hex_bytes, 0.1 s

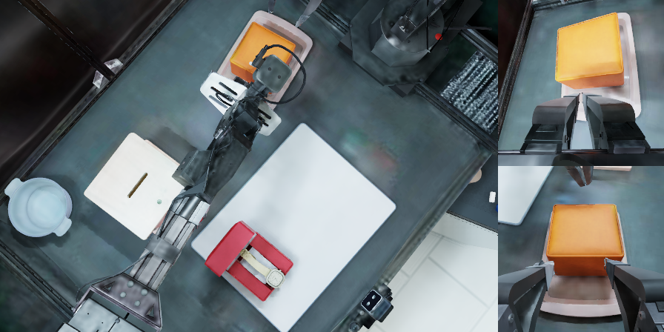R 71 740 376, -40 57 -72, -87 1 49, 48. L -14 747 237, 8 73 68, 81 35 -48, 2. Camera 848, 0 100 10, 100 0 0

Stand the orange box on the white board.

7E68027E28038047F732882D7F6815800800800F6C
